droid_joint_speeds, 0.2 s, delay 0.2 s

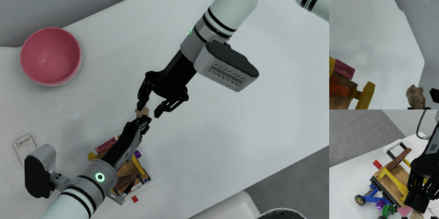R joints 56 87 -120 -52 115 79 230, 342 -26 226, -18 71 -68, 62 62 48, 32. L joints -12 -94 122 117 -50 -43 -84, 318 2 221, 41 -71 -58, 37 -45 81, 14. Camera 171 35 949, 21 -11 -97, -47 -88 0

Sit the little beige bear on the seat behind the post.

[0.03, 0.03, -0.08, 0.29, -0.13, 0.05, -0.13, 0.50, -0.69, 0.53, -0.32, -0.10, -0.99, -0.66, -0.25, 1.00]
